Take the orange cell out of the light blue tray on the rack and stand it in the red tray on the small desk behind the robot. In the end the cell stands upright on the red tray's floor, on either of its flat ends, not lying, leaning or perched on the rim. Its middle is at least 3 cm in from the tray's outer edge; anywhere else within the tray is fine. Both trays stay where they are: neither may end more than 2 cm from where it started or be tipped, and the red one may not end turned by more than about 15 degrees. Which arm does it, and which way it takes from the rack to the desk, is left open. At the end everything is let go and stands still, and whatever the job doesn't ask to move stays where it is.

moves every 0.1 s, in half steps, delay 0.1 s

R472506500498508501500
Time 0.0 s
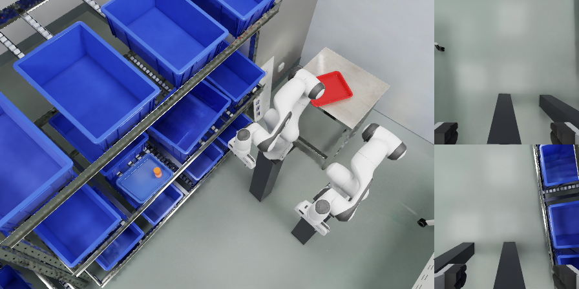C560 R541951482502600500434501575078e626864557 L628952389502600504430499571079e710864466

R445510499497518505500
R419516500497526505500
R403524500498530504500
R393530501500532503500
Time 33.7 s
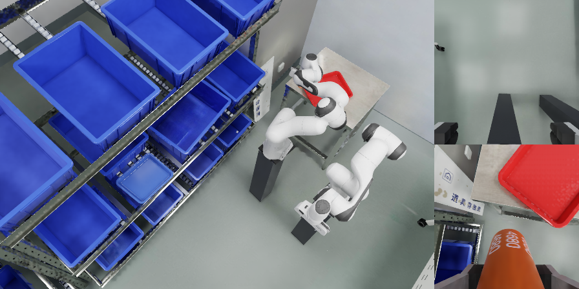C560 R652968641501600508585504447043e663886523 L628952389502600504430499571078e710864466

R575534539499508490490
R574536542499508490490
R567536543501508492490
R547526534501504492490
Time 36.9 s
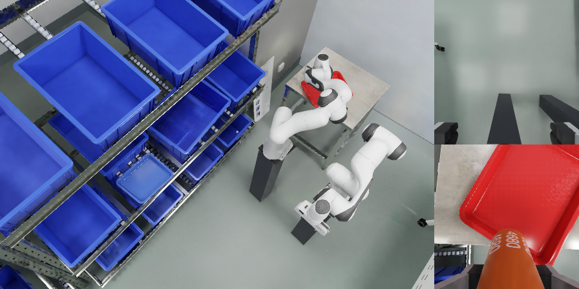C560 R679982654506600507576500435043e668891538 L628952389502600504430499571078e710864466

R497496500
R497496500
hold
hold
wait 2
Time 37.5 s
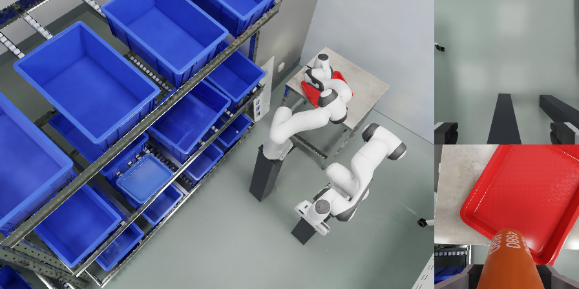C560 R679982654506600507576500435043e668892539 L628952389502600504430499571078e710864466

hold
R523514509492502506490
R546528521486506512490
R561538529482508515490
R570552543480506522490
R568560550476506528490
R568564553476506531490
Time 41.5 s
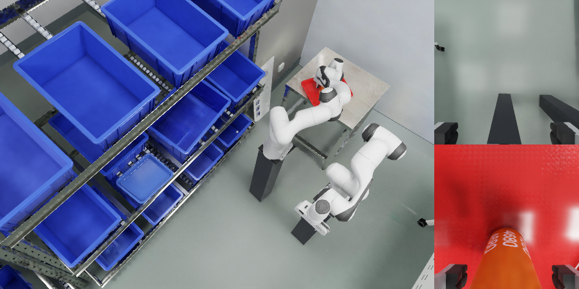C560 R703999663484597484569500428076e677922564 L628952389502600504430499571078e710864466

R500500506
hold
R504456505
R507410505
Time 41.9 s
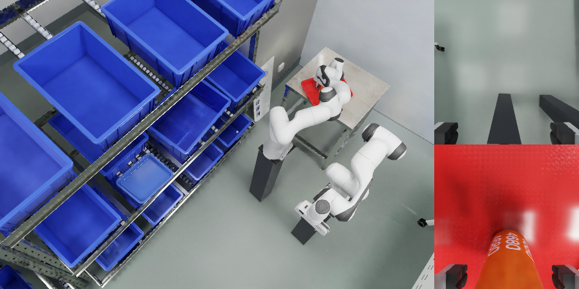C560 R703999664482597484569501428076e676922565 L628952389502600504430499571078e710864466

R512370505
R515340506
R511376501
R506424495
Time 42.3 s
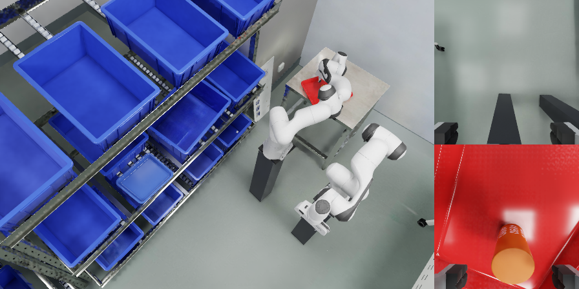C560 R704999666482597484569501428076e675917566 L628952389502600504430499571078e710864466

R502470490
R500496487
R499502490
R499502493
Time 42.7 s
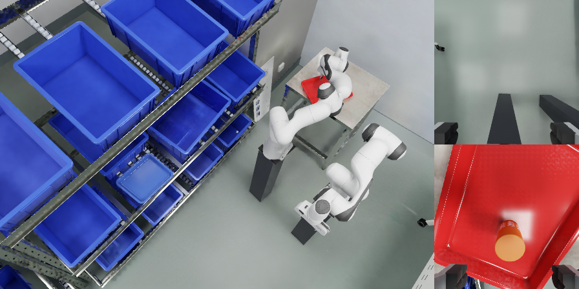C560 R705992666483597483570499428076e673913566 L628952389502600504430499571078e710864466

R499502496
R497500497
R496498498
R497498500
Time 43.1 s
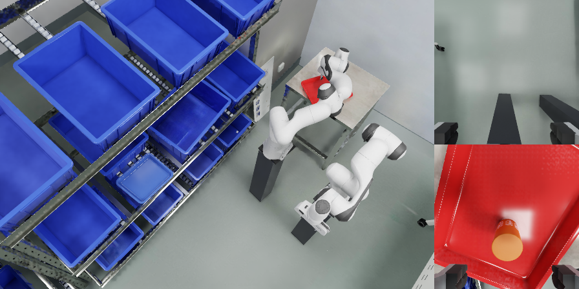C560 R705993665482597483569500428076e674913565 L628952389502600504430499571078e710864466

R498498501
hold
hold
hold
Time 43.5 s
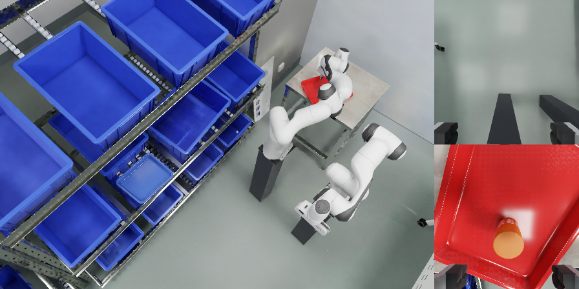C560 R704992665482597483570500428076e674913565 L628952389502600504430499571078e710864466

hold
hold
hold
hold
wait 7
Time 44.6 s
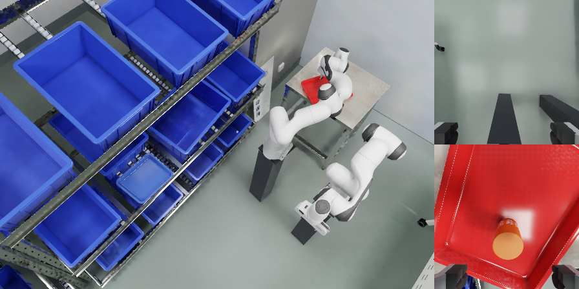C560 R705992665482597483570500428076e674913565 L628952389502600504430499571078e710864466

hold
hold
hold
hold
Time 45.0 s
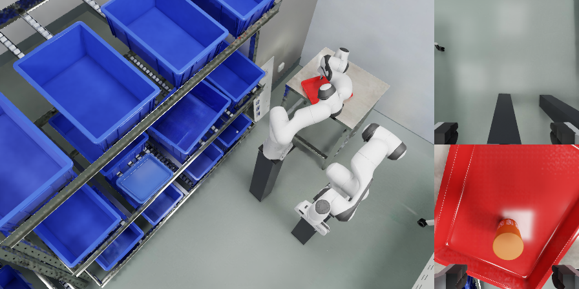C560 R705992665482597483570500428076e674913565 L628952389502600504430499571078e710864466

hold
hold
hold
hold
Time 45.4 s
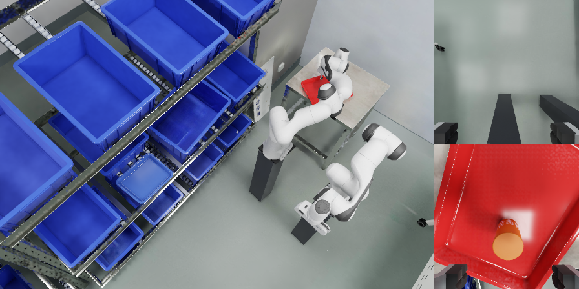C560 R705992665482597483570500428076e674913565 L628952389502600504430499571078e710864466

done
